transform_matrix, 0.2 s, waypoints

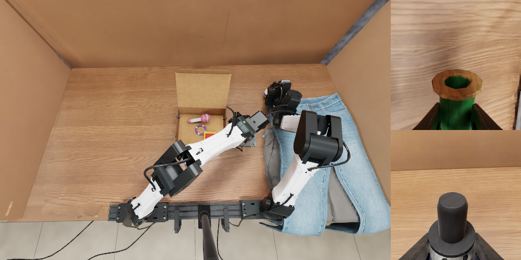R 540 -356 78, 93 -1 -36, -3 -100 -4, 30. L 279 -177 79, 15 -25 -95, -13 -96 24, 25. Camera 43 25 826, 36 0 -93, -3 -100 -1
right matrix: 0.358 -0.026 0.933 0.540 -0.048 -0.999 -0.009 -0.356 0.932 -0.042 -0.359 0.078; gripper: 0.030
left matrix: 0.979 -0.131 0.154 0.279 -0.089 -0.963 -0.255 -0.177 0.181 0.236 -0.955 0.079; gripper: 0.025

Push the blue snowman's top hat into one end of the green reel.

right matrix: 0.410 0.069 0.910 0.479 -0.031 -0.996 0.089 -0.321 0.912 -0.065 -0.406 0.117; gripper: 0.019
left matrix: 0.781 -0.480 0.399 0.282 -0.385 -0.874 -0.297 -0.149 0.491 0.079 -0.868 0.128; gripper: 0.014
